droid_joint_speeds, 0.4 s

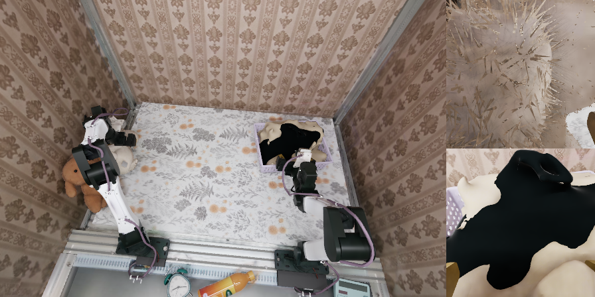R joints 5 84 25 40 3 4, 396 -280 125, 94 3 -35, 2 -100 -4, 97. L joints 30 129 107 -54 7 22, 441 527 57, 25 1 -97, 9 -100 2, 98. Camera -115 -4 962, 54 3 -84, 9 -100 1

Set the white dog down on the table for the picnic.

[0.00, 0.00, 0.00, 0.00, 0.00, 0.00, 0.00, 0.00, 0.00, 0.00, 0.00, 0.00, 0.00, 0.00]
